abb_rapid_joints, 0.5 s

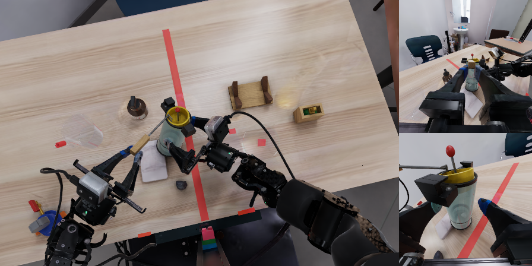R joints 18 11 -59 37 43 25 37, 314 32 82, 69 72 -12, 61 -66 -45, 75. L joints 15 -43 22 85 -19 -25 -37, 262 116 186, 70 -72 -2, -72 -70 1, 13. Camera 148 15 779, 21 -5 -98, -21 -98 1
T_ROB_R: MoveAbsJ [18.5,11.3,-59.1,36.8,42.9,24.7,36.6], vmax, fine, tool0;
T_ROB_R: g_MoveTo 74.6;
T_ROB_L: MoveAbsJ [15.0,-42.9,21.7,85.1,-19.3,-25.2,-37.3], vmax, fine, tool0;
T_ROB_L: g_MoveTo 12.5;

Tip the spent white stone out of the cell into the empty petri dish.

T_ROB_R: MoveAbsJ [18.5,11.3,-59.1,37.2,42.7,24.5,36.2], vmax, fine, tool0;
T_ROB_R: g_MoveTo 19.5;
T_ROB_L: g_MoveTo 0.0;
